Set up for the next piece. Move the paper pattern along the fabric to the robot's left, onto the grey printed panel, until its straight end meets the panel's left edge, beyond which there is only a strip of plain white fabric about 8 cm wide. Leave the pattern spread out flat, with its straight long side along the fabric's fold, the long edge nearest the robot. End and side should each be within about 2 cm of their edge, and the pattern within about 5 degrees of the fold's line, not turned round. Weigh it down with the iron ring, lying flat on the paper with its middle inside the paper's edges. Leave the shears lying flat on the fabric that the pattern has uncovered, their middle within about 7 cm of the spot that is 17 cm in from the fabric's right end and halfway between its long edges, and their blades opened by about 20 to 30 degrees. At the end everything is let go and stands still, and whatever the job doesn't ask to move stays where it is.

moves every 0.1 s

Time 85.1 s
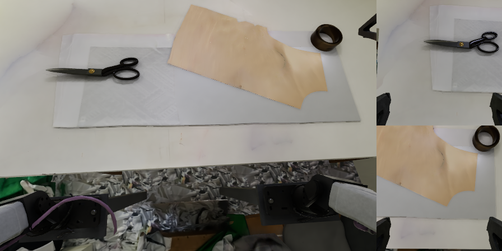C573 R591564310497587550600499507090 L412563302498586552600499506090

R505509511499501500495 L502506503499505501500
R511517522498503500495 L505512507497509503500
R515525532498504500500 L507517510496513504500
R513521526498504500500 L506512509497512503500
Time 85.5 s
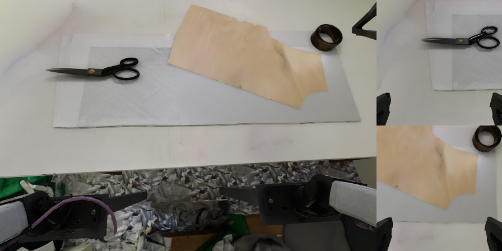C573 R593570316497588547600500506086 L414566303500587549600500500090

R514519526499504500494 L506512509498513503494
R515517528500505500494 L507512510499514504494
R517522533500506500500 L509515511498517504500
R513519526499505500500 L508512510498514503500
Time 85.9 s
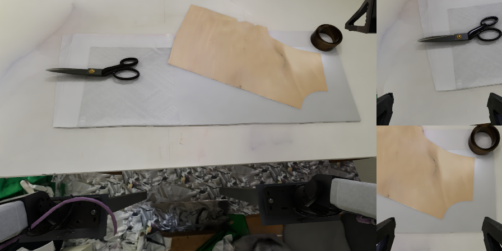C573 R597576324499589546600500502081 L415571305502589545599504488085

R514519526500505500493 L508512510498514503500
R515519528500505500493 L510512510498515502500
R518523533499506500500 L511516511497517503500
R514519525499505501500 L509512509498514502500
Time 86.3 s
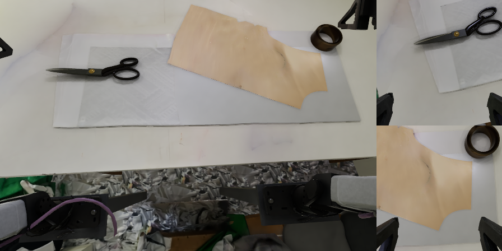C573 R600584332500590543600501499074 L416575308504591542597507476085

R515516527500505500494 L510513509498514502494
R516511530502505500494 L510513509498515502494
R519515536501506499500 L512516511497517502500
R515512529501505500500 L509514508497514501500
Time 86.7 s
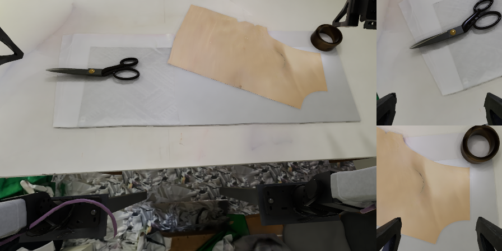C573 R604591341501591541600501495069 L418579311506592538593509464079

R516514528500505500494 L510514508497514501500
R516512529501505500494 L511514508497515502500
R520515536501506499500 L513516510497517502500
R515513527500505499500 L510513508497514501500
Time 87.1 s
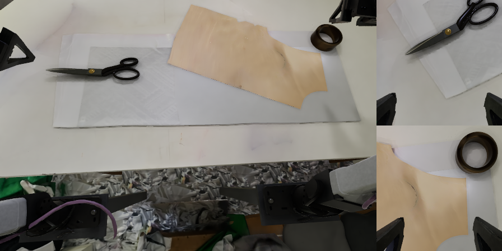C573 R608597349503592540600501491064 L420583314508594534587510452079

R515516526499505500494 L509514507497514501493
R516515528500506500494 L510514507497515502493
R520518534500506500500 L512517509496517502500
R516516525499505500500 L510513507497514501500
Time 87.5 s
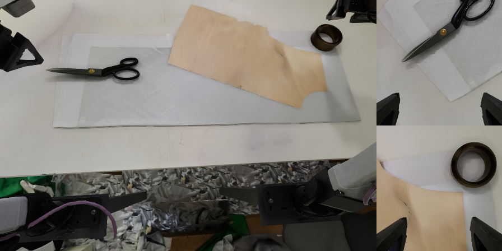C573 R612603358504592539599501487059 L422588316509595530580510441073

R516518524498505500494 L508513507497514502500
R516518526498506500494 L508512508497515502500
R518520532498507500500 L510515509496517503500
R514519520497506500500 L508511508497513502500
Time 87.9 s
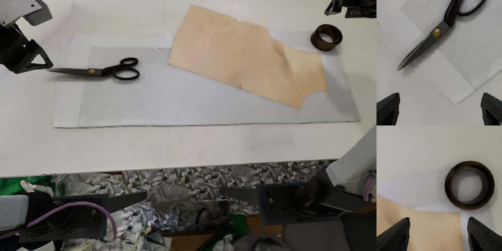C573 R616609369506592539599500483053 L424594318511597524572509431073

R514523517495505501493 L508509509498513503494
R515523518495506501493 L507507510499514503494
R519524528496506501500 L508510512498516504500
R514523516495505501500 L506508509498513503500
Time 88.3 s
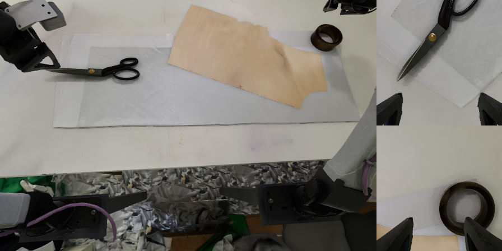C573 R621615378508592539598500480047 L426598321511597520563509423068

R507519501494504501500 L507512510497516504500
R502511489494503501500 L508515512496519505500
R501502492496502501500 L511521516495523506493
R501502493497502501500 L511525516494525506493
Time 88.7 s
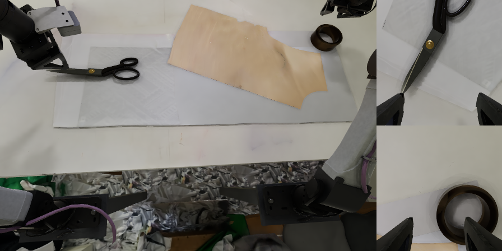C573 R622618378508593535598500478047 L429604325509599513548507413063

R501501494497502501500 L511525515494526506493
R502500496 L510523515494526506500
R502499498 L507513510496519504500
R502500499 L507513509496518504500
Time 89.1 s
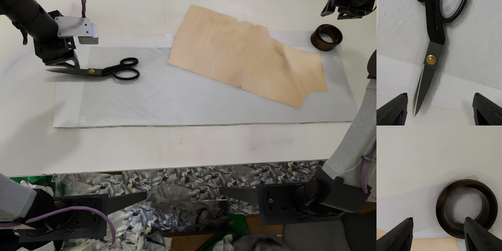C573 R622618377508594533597500477047 L432612330506600507528505404058

L506512506495517504500
R501503500 L506513507495517504500
R500503500 L505511502495513503500
R500503500 L504509499494511503494
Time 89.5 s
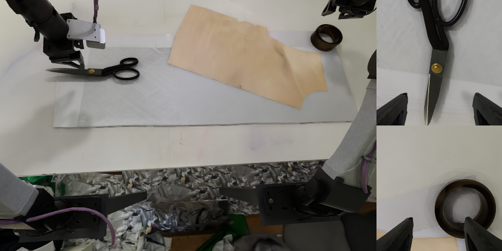C573 R622617377508594533597500476047 L433616333503600505515504401057

R500503501 L504506500495510502494
R500503501 L504507500495510502500
R500502501 L504509498494509502500
L504509497494509502500
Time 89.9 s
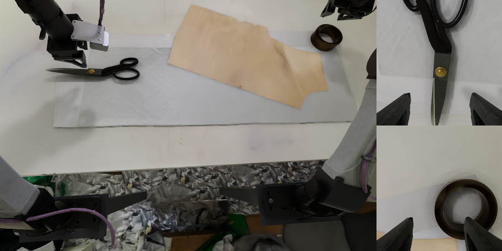C573 R622619377508594533597500476047 L434618335502600503507503400053

L504508498494509502500
R500498500 L504507497494508502500
L503504496495506501500
L502503494495504501500
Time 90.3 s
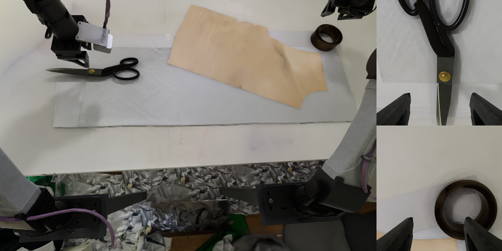C573 R622618377508594533597500476047 L435620336500600502501502400053

L501501493495503500500
L501501493495502500500
L501501493495502500500
L501502493495502500500
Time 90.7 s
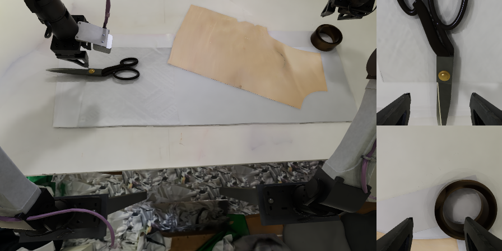C573 R622618377508594533597500476047 L435620336500600501500501400053

L501502493496502500500
L501501495497501500500
L502500497
R500497501
